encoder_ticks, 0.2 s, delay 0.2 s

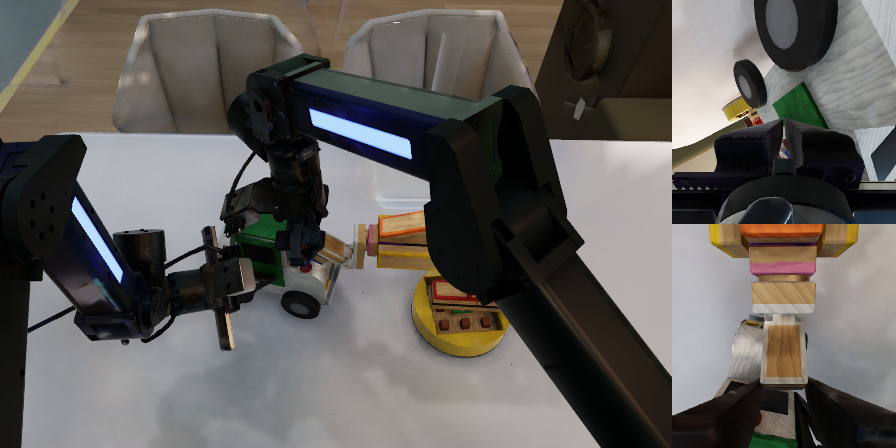R joints 33 152 136 -73 7 -47, 425 14 162, 2 -8 -100, -99 17 -3, 31. L joints -5 149 62 43 61 72, 421 79 93, 30 -89 -34, 87 11 48, 0. Camera 5 27 702, 64 -7 -76, -11 -99 0
2426,3782,3600,1215,2129,1516,31,1987,3740,2756,2535,2740,2864,0

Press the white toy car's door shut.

2392,3655,3376,1380,2046,1481,0,1987,3740,2756,2535,2740,2864,0
